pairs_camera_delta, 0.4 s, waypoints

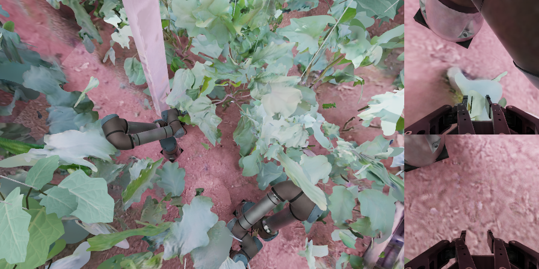R 202 793 1479, -1 37 93, 53 79 -31, 42. L -225 -83 1857, -31 32 89, -91 -36 -19, 35. Camera 1758, 0 -38 -92

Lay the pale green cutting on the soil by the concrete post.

R: position x=+1 y=+1 z=+0 rotation rx=-0.1 ry=-0.3 rz=-0.1 grip=-1 | L: position x=-4 y=+2 z=+9 rotation rx=+0.3 ry=-0.1 rz=+0.6 grip=-1
